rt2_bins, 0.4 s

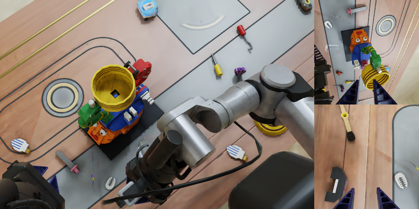R 299 135 101, 0 58 -82, 100 8 5, 31. L 397 246 365, 38 -28 -88, 93 11 36, 21. Camera 142 183 1201, 26 -21 -94, -63 -78 0

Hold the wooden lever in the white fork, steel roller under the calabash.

0 120 160 106 143 134 160 178 128 128 128 128 128 128 207
